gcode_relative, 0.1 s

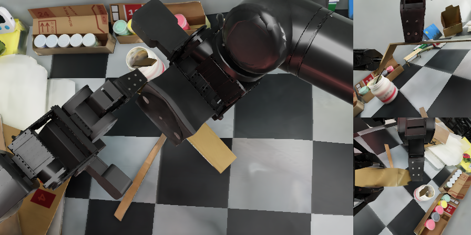R 360 0 155, 5 51 -86, 69 -64 -35, 40. L 420 73 151, 69 -56 -45, -4 59 -80, 0. Camera 131 -213 852, 28 28 -92, -1 -96 -29

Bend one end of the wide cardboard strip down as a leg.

T1 G91 G1 X-0.3 Y0.3 Z0.2 A0.0 B0.0 C0.0 S0.0
T2 G91 G1 X-1.6 Y-0.5 Z-1.3 A0.0 B0.1 C-0.1 S0.0
